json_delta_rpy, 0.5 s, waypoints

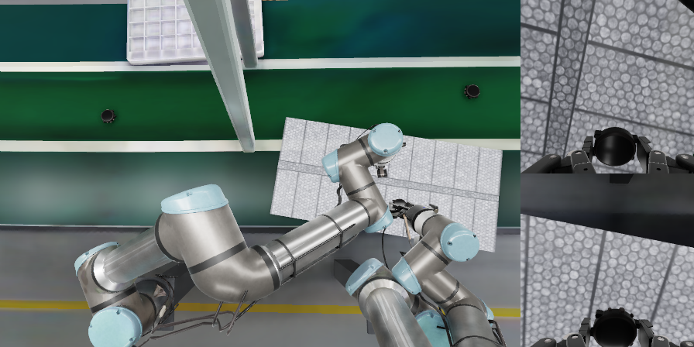R 313 -420 22, 29 0 -96, 0 100 0, 53. L 466 -357 23, 2 -29 -96, 100 7 0, 50. Camera 294 2 993, 13 3 -99, 0 -100 -3

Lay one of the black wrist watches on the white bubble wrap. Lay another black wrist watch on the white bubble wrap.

{"right": {"position": {"x": -0.2, "y": -0.9, "z": 0.3}, "rotation": {"roll": 0.3, "pitch": -0.7, "yaw": -0.5}, "grip": 0.16}, "left": {"position": {"x": -0.9, "y": -0.7, "z": -2.7}, "rotation": {"roll": 0.0, "pitch": 0.0, "yaw": -0.5}, "grip": 0.12}}
